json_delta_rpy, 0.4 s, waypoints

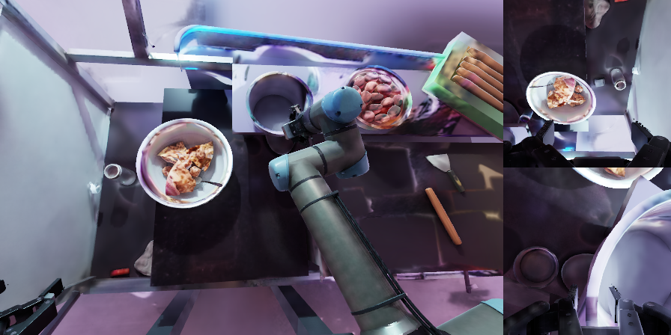R 768 -188 267, 21 10 -97, 88 40 23, 38. L 373 359 543, 47 -3 -88, 3 100 -1, 88. Camera 473 18 993, 22 -8 -97, -2 -100 8

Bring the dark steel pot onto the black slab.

{"right": {"position": {"x": 0.5, "y": 0.6, "z": -5.9}, "rotation": {"roll": -0.2, "pitch": 0.6, "yaw": 0.5}, "grip": 0.00}}
